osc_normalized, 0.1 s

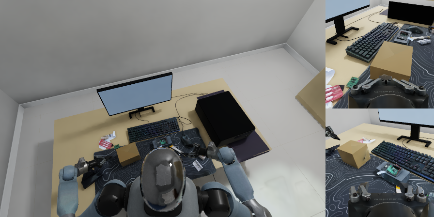R 354 -138 192, 30 78 -55, 87 -46 -17, 68. L 310 390 128, 54 -64 -54, -74 -67 4, 0. Camera -84 -6 1367, 55 2 -83, 3 -100 -1

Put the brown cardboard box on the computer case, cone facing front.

[0.032, 0.182, -0.028, 0.024, 0.022, 0.104, -0.31, -0.003, 0.000, -0.005, -0.003, 0.003, 0.007, 1.00]
